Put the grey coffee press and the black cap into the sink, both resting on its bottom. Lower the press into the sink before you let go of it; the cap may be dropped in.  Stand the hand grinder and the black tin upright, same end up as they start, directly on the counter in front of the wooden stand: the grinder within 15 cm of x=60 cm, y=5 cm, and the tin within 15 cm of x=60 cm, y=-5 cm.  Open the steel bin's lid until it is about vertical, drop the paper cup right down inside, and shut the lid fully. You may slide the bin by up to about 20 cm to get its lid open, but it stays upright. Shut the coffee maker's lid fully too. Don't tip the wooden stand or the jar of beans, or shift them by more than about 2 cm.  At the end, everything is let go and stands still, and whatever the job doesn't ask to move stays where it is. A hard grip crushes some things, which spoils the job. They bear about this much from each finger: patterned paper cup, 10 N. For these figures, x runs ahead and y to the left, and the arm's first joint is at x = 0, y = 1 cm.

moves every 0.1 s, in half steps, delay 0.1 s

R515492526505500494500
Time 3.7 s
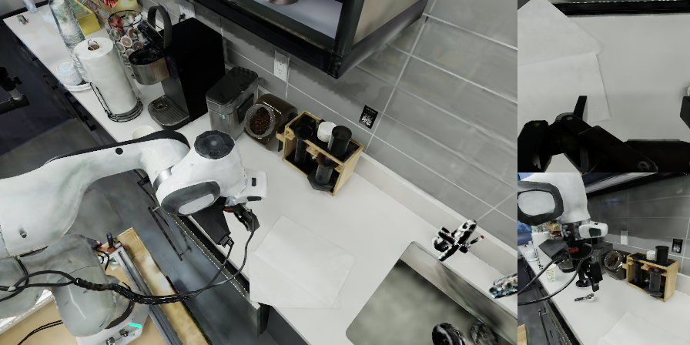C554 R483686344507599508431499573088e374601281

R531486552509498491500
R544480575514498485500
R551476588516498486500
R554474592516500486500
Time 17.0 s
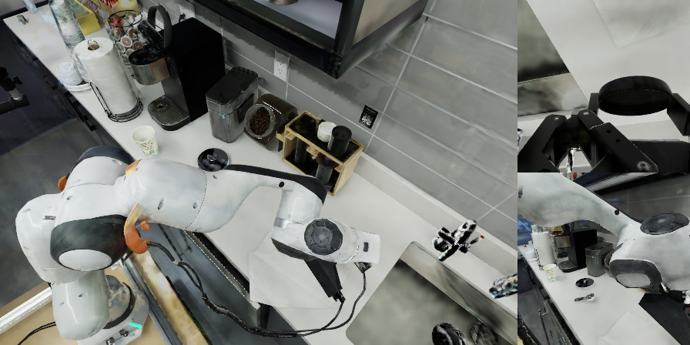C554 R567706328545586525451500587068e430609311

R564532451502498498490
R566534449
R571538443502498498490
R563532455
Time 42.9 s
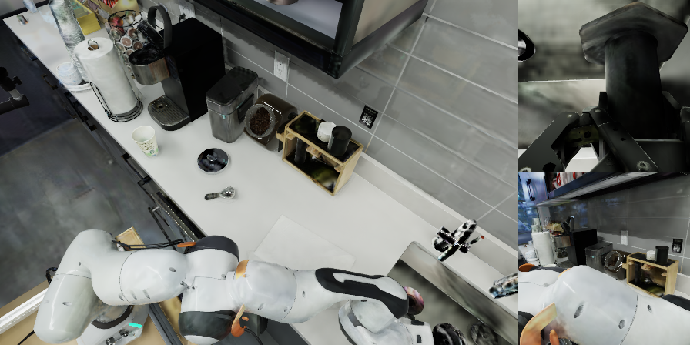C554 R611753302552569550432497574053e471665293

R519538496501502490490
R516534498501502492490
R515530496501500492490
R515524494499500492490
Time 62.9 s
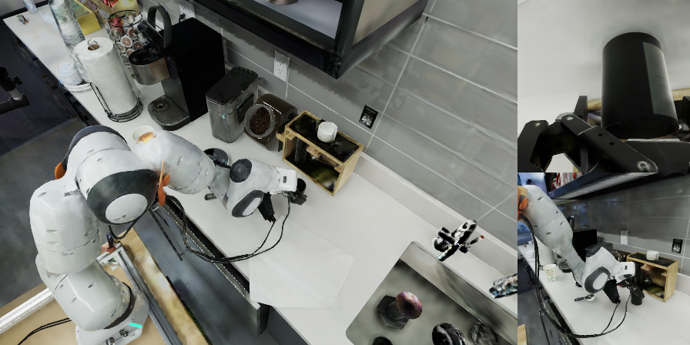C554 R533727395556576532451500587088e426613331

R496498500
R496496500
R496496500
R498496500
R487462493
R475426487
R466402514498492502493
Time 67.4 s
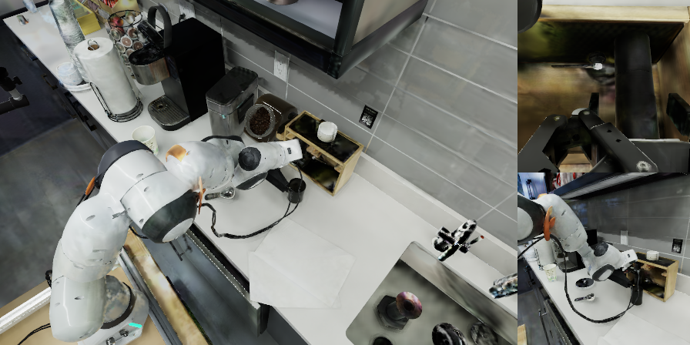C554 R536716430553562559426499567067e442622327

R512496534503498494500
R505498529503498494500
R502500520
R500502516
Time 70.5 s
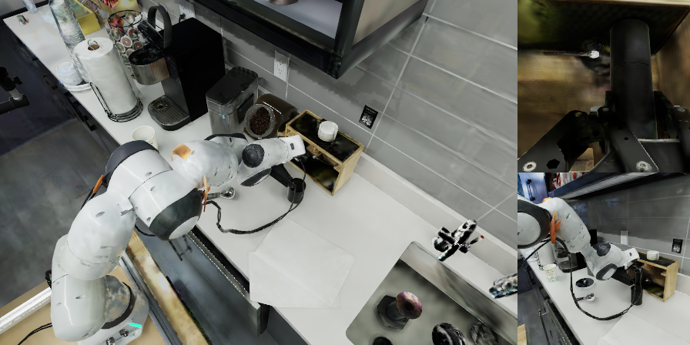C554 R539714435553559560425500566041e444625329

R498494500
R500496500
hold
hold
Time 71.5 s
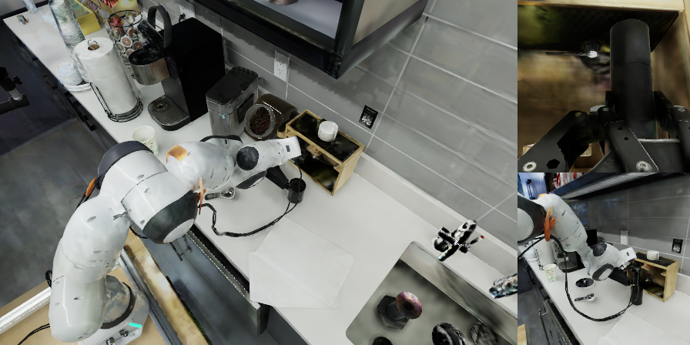C554 R534712431554558561425499566041e442622325

R415504428498482500490
R436502445498486500490
R441502453498480502490
R443498468500474502490
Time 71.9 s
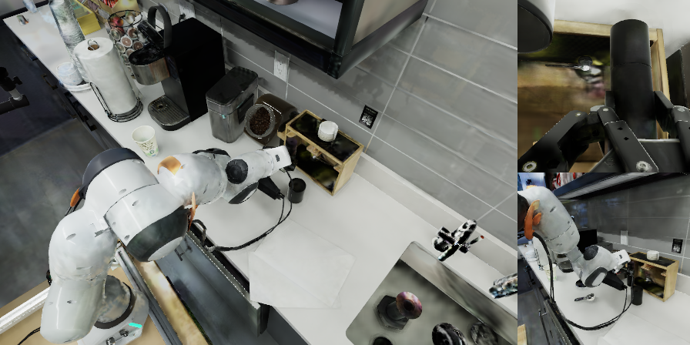C554 R524712422549559564420501560041e441617315

R448498478502474502490
R472514483502482502490
R489526493504492502490
R497526508504496502490
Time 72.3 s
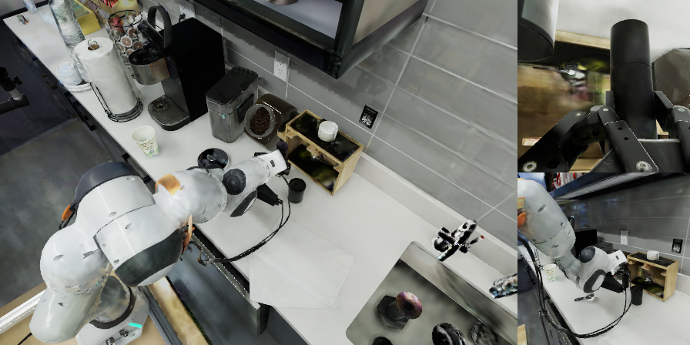C554 R517713417541560569414502550041e441615306

R500524516506498503490
R506520517
R508522515
R513522513
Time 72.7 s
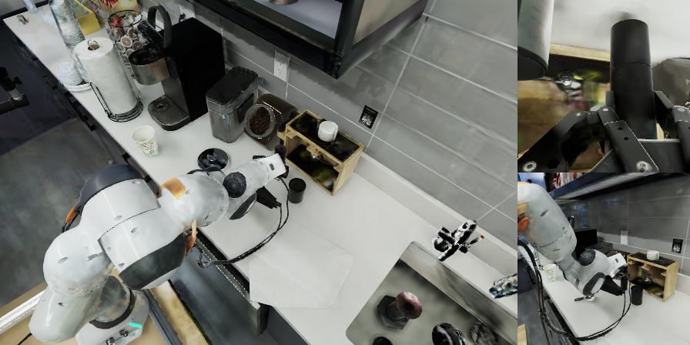C554 R515716417539561569413500550041e443616306

R513524511504498496490
R515524512504498496490
R515518514504498496490
R517512514507500495490
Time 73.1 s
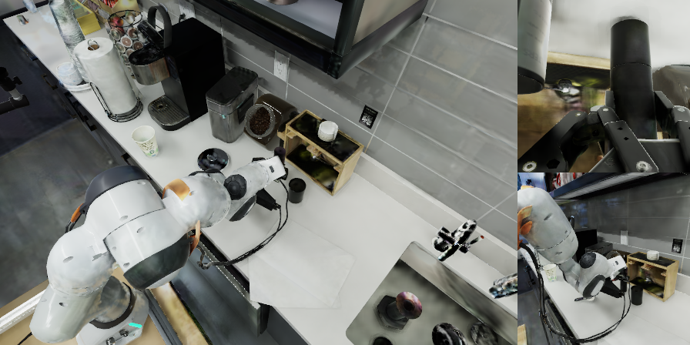C554 R514719417539561569413499549041e444618306

R517506514507500495490
R517504514505500494490
R517504514504500496490
R517504514
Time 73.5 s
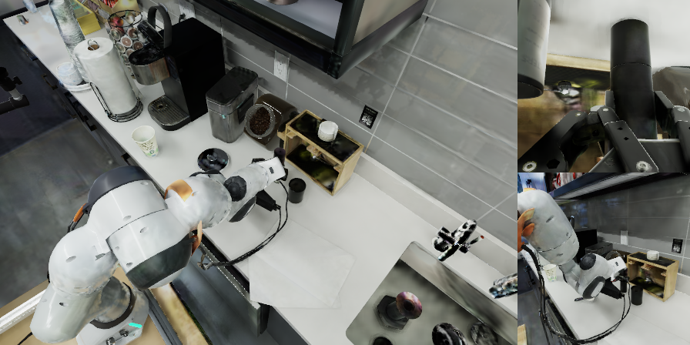C554 R514719417539561569413500549041e445618306

R515504514
R513504509
R509504507
R506500503
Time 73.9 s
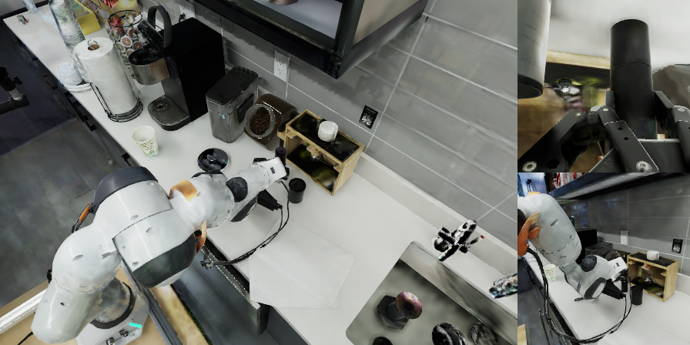C554 R516720419540559570413500549041e446620307

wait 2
R496498498
R496498498
R496498498
R496500498
R496500498
R496500498
R496500498
R496500498
R496500498
R496500498
R496500498
R496500498
R496500498
hold
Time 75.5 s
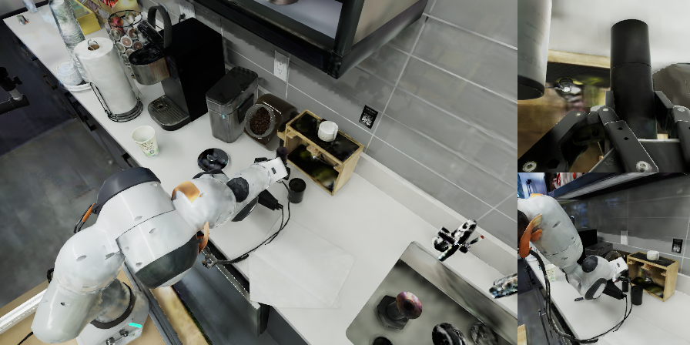C554 R517720419540558571413500549041e447621307

hold
hold
hold
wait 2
R502498500500500500540
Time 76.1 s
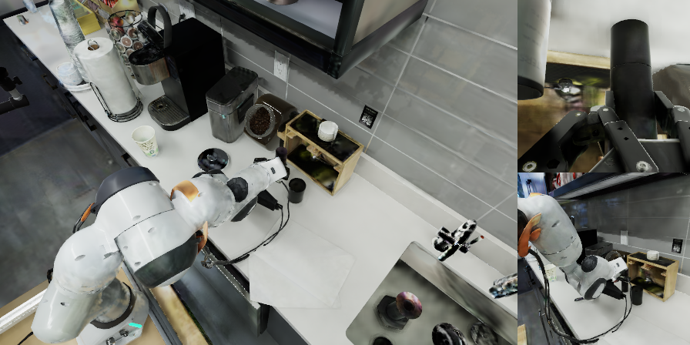C554 R516720419540559570413500549041e447620307

R502498500500500500540
R502498500500500500540
R502502500500500500539
R500508498500500502529
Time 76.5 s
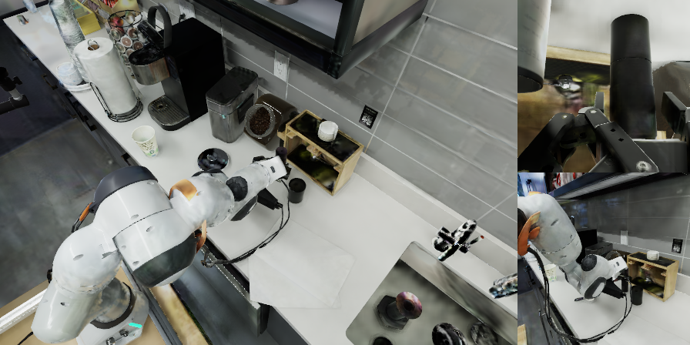C554 R516719419540558571413501549063e446620308

R500512498500500502520
R500512498500500502510
R500512498
R500512498
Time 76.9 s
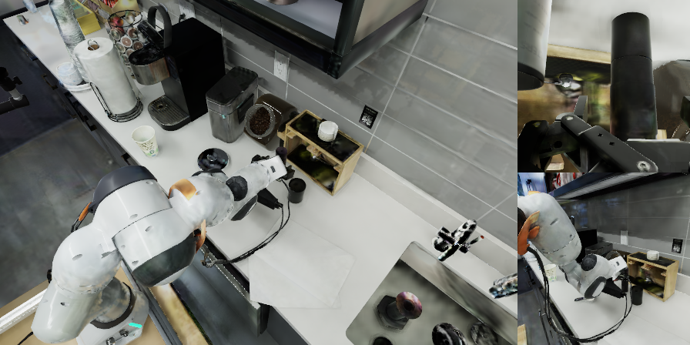C554 R516718419541558570413501549088e446620308

R500512498
R500508498
R500504500
hold
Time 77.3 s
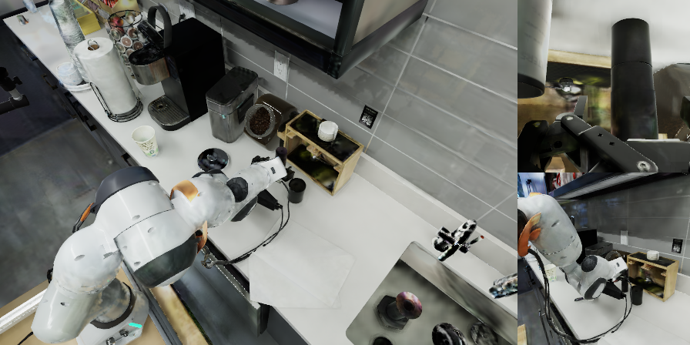C554 R516720419540559570413500550088e447620307

hold
hold
R497462494494498503500
R491428487489498505500
R486392480483500508500
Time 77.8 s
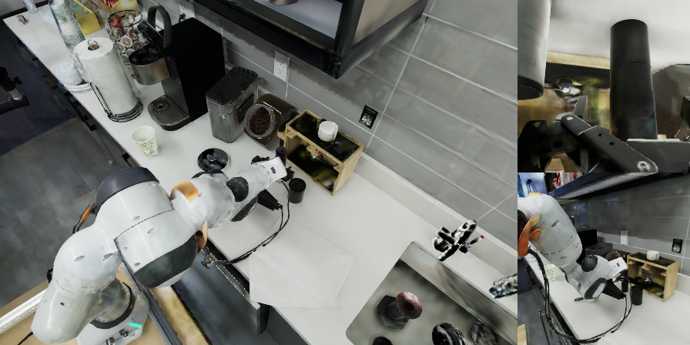C554 R516719419539560570413499549088e445619306

R483372472477502508500
R466380496467500506500
R449394523459498504500
R443418546460496500500
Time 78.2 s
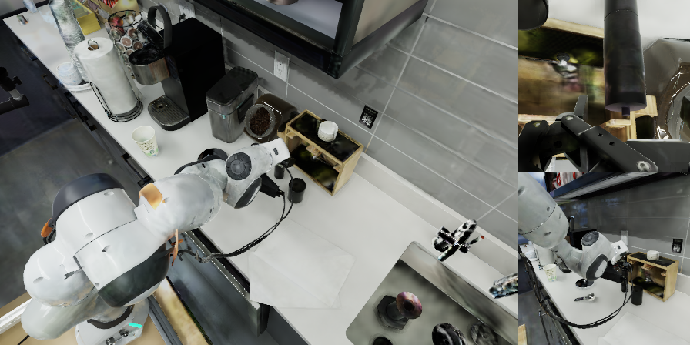C554 R513702419534568565411500546088e436611299

R443434558462498496500
R451446559464498496500
R472462537474502495500
R473458543476502495500
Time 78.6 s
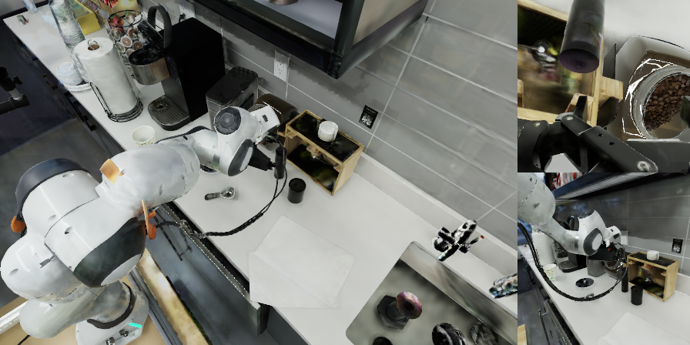C554 R504693428531578554409508541088e426606303

R469456547477502493500
R461450558475500493500
R475456546481502494500
R471454547483502490500
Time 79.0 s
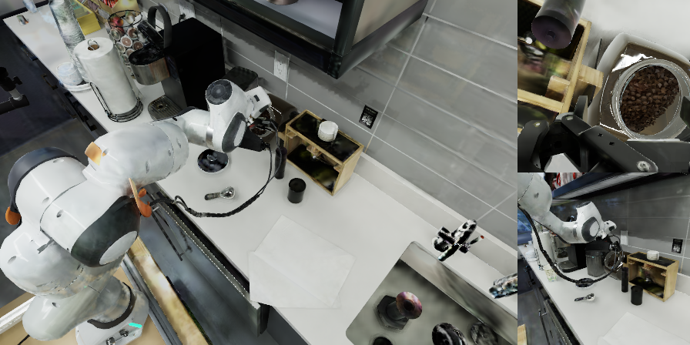C554 R498688436530584545408513537088e423604309

R467456547483502486500
R458456554484500484500
R468464539487502487500
R462464538490502483500
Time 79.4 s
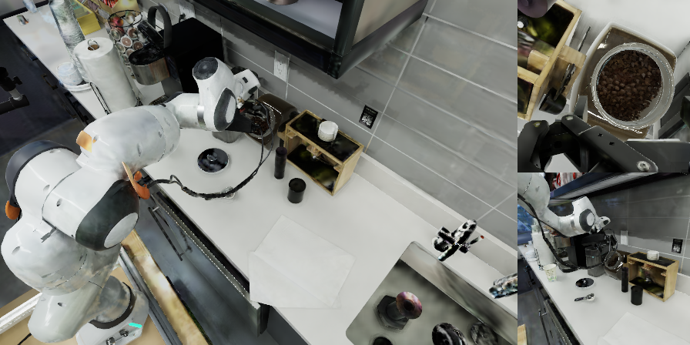C554 R491684443533586539408520533088e420604314

R457466540492502479500
R447466546493502475500
R458472534496502479500
R452472533498502478500
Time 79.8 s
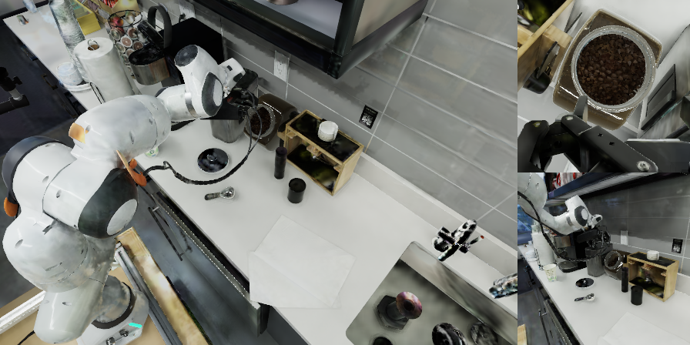C554 R484681449538585536409528530088e418604317

R450474531501502472500
R438476537501502468500
R451480525503502476500
R445482524503502474500
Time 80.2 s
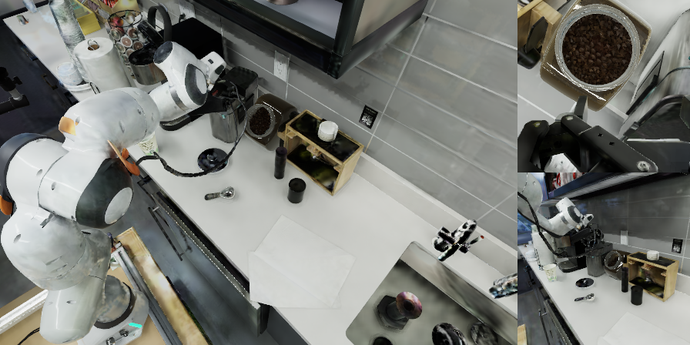C554 R474679456547580537412539527088e415604321

R445482526505502470500
R432482531506502466500
R445488522505502476500
R441486524507500475500
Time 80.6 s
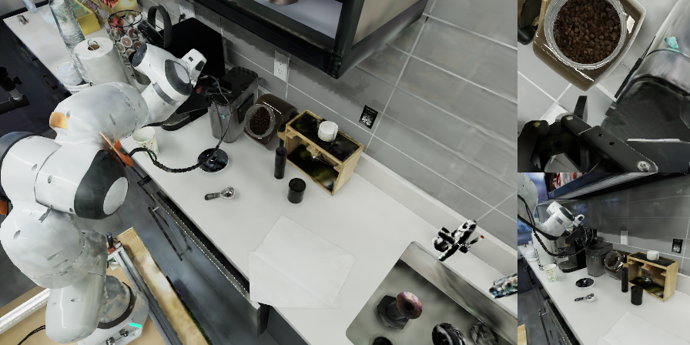C554 R464677462557573539418550527088e412604323

R441482528507500473500
R436484531507500469500
R445488526507500477500
R449492527506498481500
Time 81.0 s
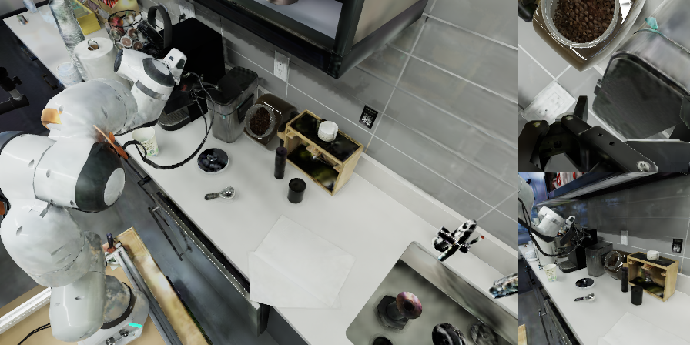C554 R457676465564565541424559526088e409604325

R459496526506498485500
R465498526506498485500
R467500525505500489500
R469498525507500491500
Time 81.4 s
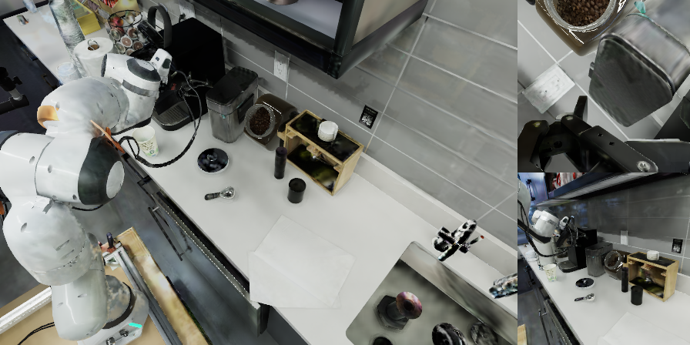C554 R449674468570557542430567526088e408604327

R475496523507500493500
R479496524507498493500
R481496522505498492500
R481496522505500494500
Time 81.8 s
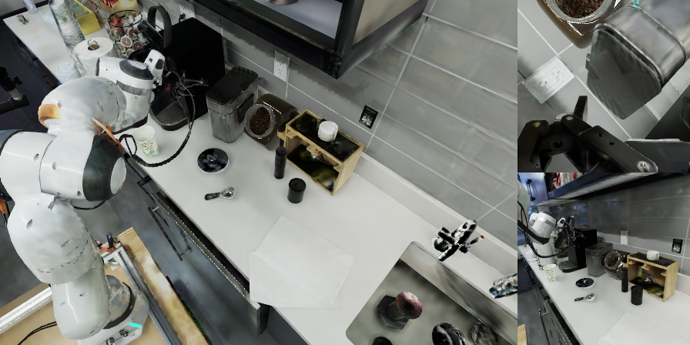C554 R445674470572554543433569526088e408605328

R480496522505500494500
R484496520506500497500
R488498517
R495498513
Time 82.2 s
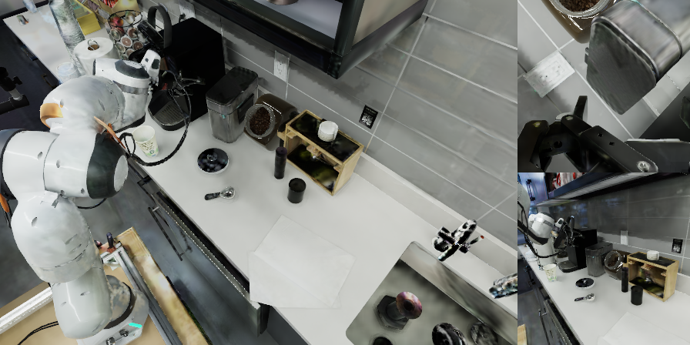C554 R443674471574551544435571526088e408605330

R496498514
R496498514
R495498513
R495500511
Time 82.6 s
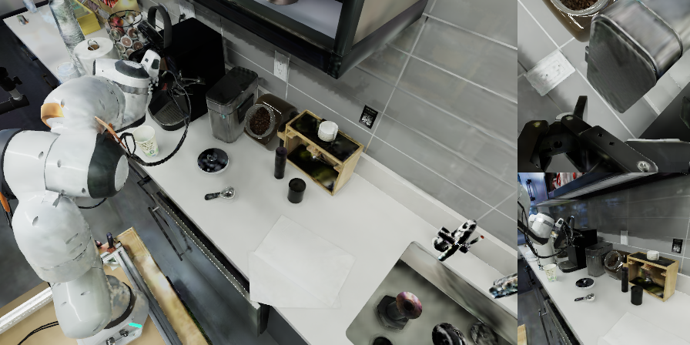C554 R443674471574550544435571527088e408605330

R495500508
hold
hold
hold
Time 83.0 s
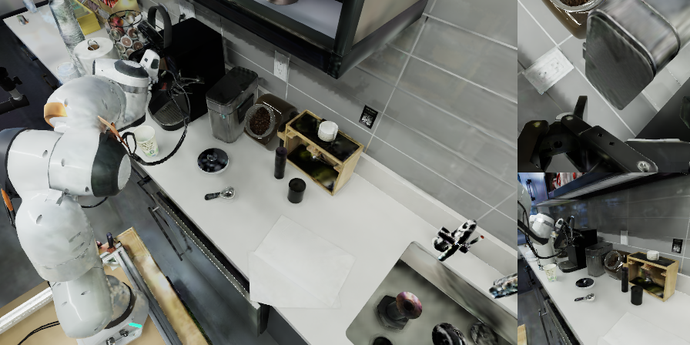C554 R442674473574550545435571528088e409606331

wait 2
R501506508495492487500
R502514520491482473500
R503524530488476464500
R502534532486474460500
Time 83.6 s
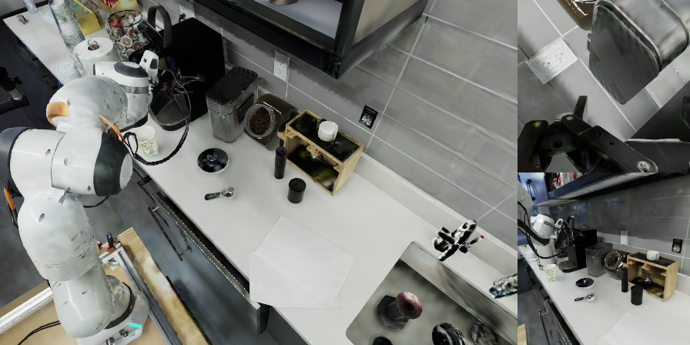C554 R443673475576544548440576525088e410607332

R518536538486476462500
R533534544486478466500
R545526533488486479500
R552516526489492489500
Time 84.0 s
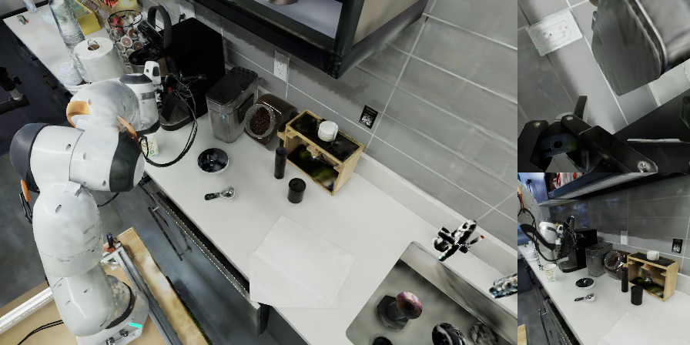C554 R446678481577532555453587515088e413610337

R541502513492496495500
R528494505494496497500
R514490502494494499500
R508488499494494499500
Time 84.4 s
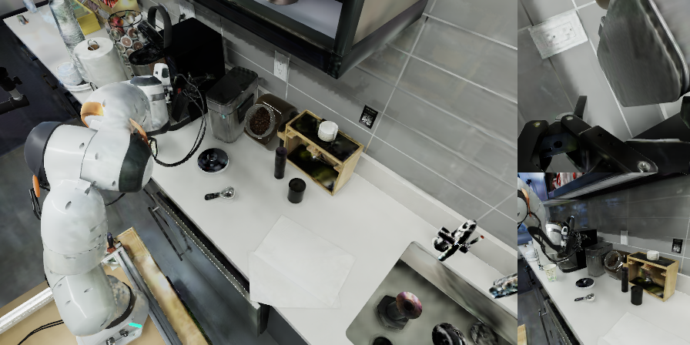C554 R452679482578530555456589514088e416612339

R508486497494494499500
R511486493494494499500
R511480491494494499500
R511476487494494499500
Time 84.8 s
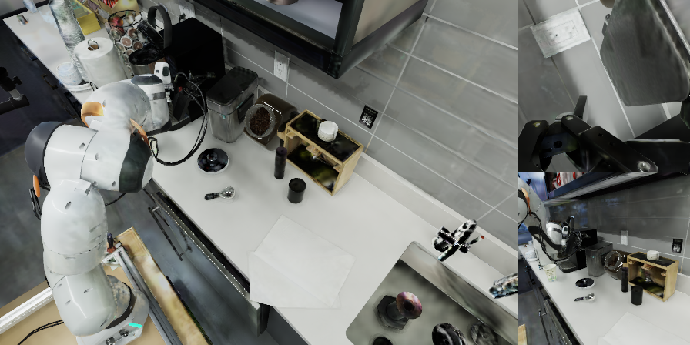C554 R453678483578530555457589514088e416612339

R514460485494494499500
R514448483494494499500
R521428476494496499500
R527412473494498499500
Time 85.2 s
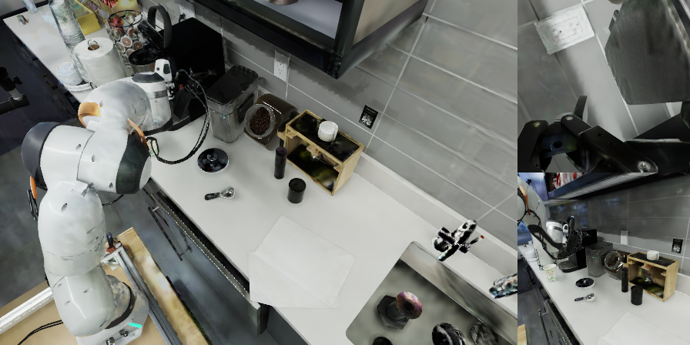C554 R454674483577530557456589513088e415611337

R523428474494498499500
R515450477494498499500
R512502465492498499500
R511542453492498501500
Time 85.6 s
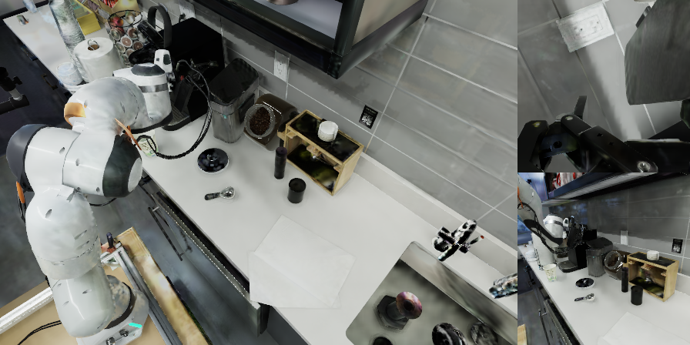C554 R457665482577529557457589514088e413609334

R509552451492498501500
R507538456496498502500
R501516468
R512478465509502511500
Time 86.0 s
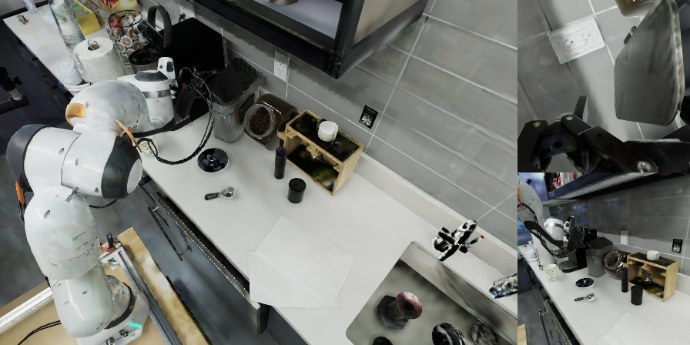C554 R459672478578531555457589511088e413608333

R525450458518510522500
R536436450525516533500
R540428446528518537500
R538438448530520537500
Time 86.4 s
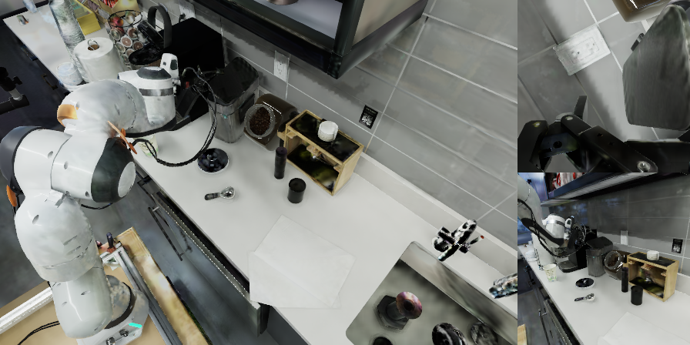C554 R463667475577534554448583522088e411606330

R538450450532520538500
R537462452532520540500
R537470452532520540500
R540474450532522540500
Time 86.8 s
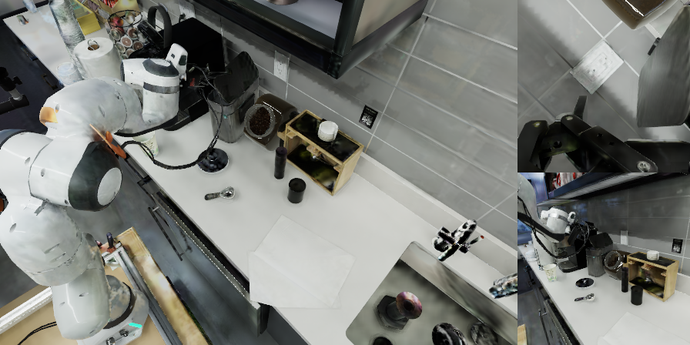C554 R469661470576541551437567540088e408604325

R542476448532522538500
R542482446532522538500
R542488444532522538500
R543496442532522538500
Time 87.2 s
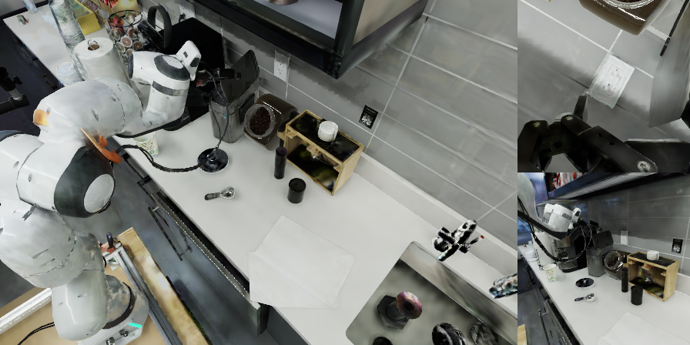C554 R476659465572548550431546556088e407602323

R541500442534524538500
R527498453523516527500
R512496463514510516500
R499494474507504509500
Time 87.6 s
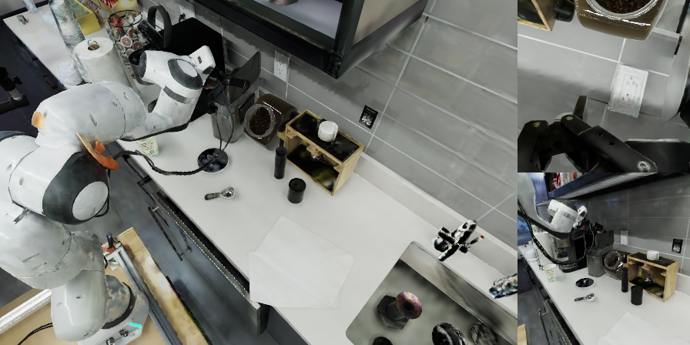C554 R483659461569552550431526568088e406602321

R492494477504502504500
R465496472503500508500
R441498465503500512500
R436498463501498512500
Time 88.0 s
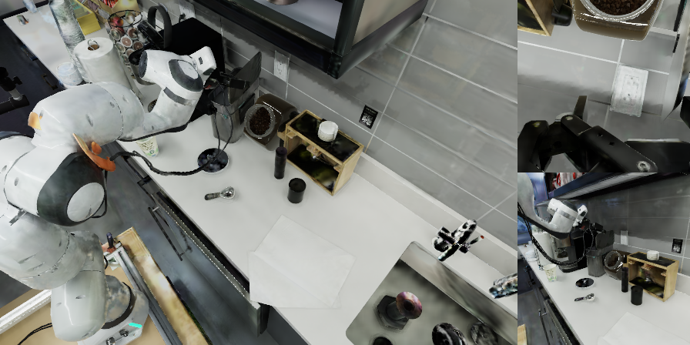C554 R481659460567554551431520570088e404601320

R438496457499496512500
R446498456499496512500
R458500457497496512500
R468500460497496510500
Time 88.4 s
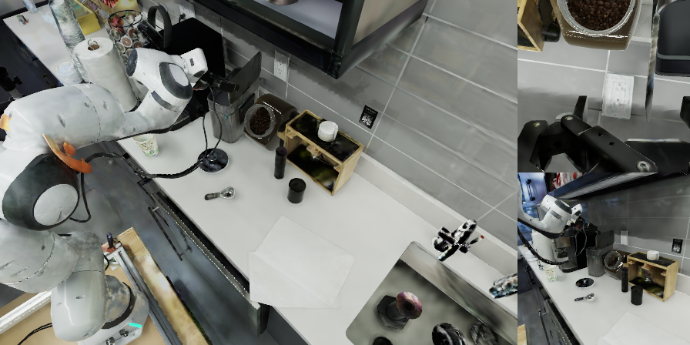C554 R472659456562559552429513570088e396599316

R473500467497494508500
R475502473497494506500
R477502475497494506500
R478502478499494506500
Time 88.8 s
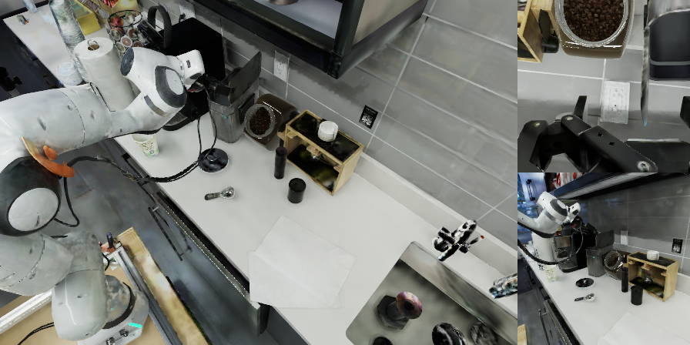C554 R469658452559562552428509569088e391598313

R478502480499494506500
R482502482498494504500
R488502485
R491500489
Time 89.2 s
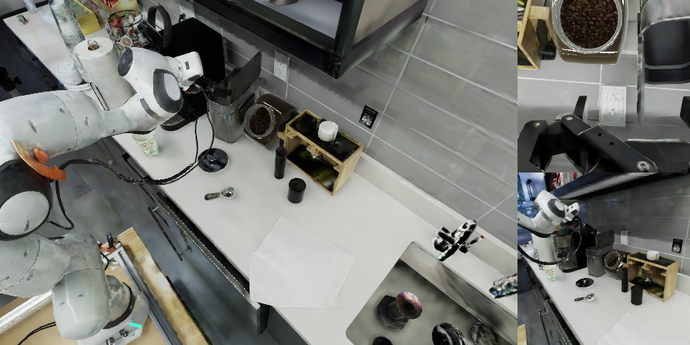C554 R467659451556564553428506569088e389598312

R495502491
R495502493
R494502495
R494500495
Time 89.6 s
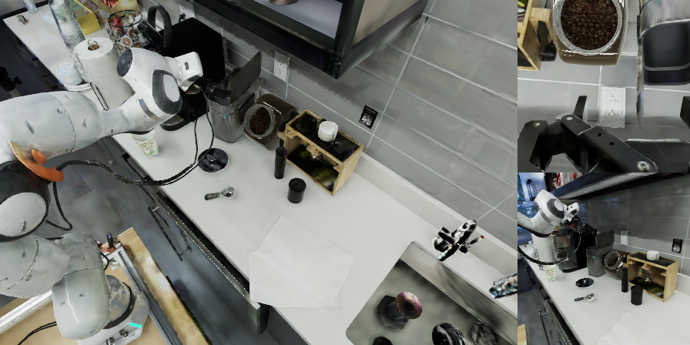C554 R466659450555564553427506568088e388598311

R496500496
hold
hold
hold
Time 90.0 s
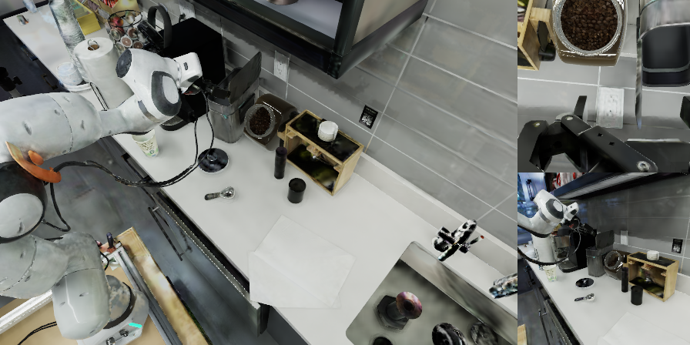C554 R466659449555564553426507567088e387598311

hold
hold
R474514499500496502500
R448528498500492502500
R426542494500488504500
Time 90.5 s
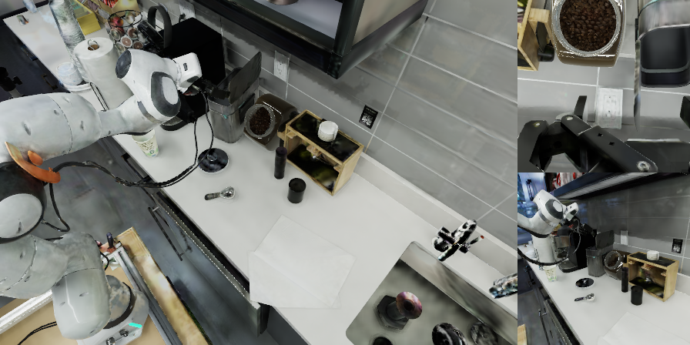C554 R464660449554564554425507566088e387598310

R441532490500492502500
R439532487500492502500
R437532485500490500500
R425540486498488502500
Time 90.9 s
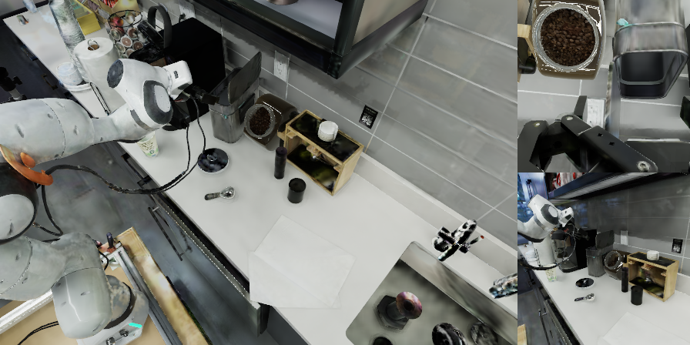C554 R454665449550565557421506562088e384598308

R443532488498492502500
R439532487498490502500
R435534489500490500500
R425540490500488500500
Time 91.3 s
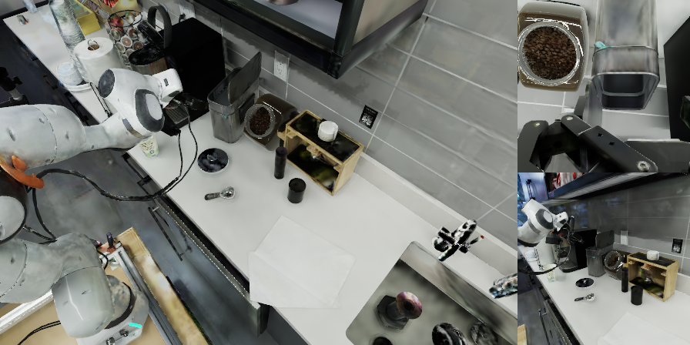C554 R444671448545566559418505557088e381598306

R443532490500492500500
R439534489498492502500
R433534489500490502500
R419540489500488504500
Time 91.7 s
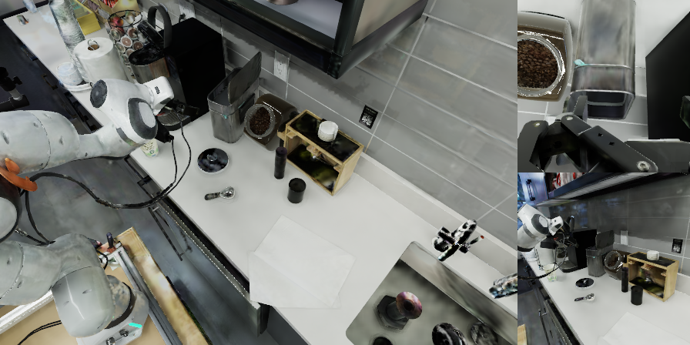C554 R435676446541567562414505551088e378598305

R439532491500492502500
R435532489500494502500
R431534488500492502500
R417540485502490504500
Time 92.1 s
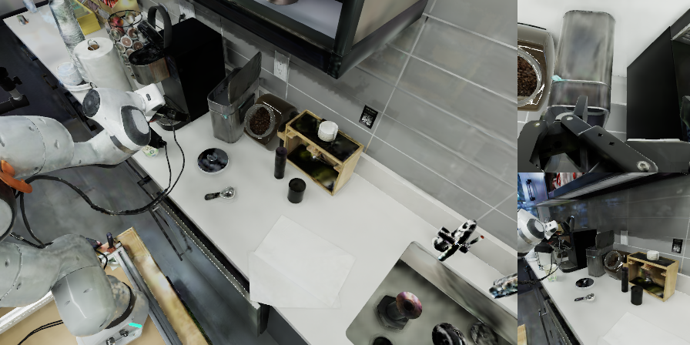C554 R425681445536568564411505545088e376598303

R437530487502494504500
R435532485502494504500
R431532484500494504500
R417540483500492504500
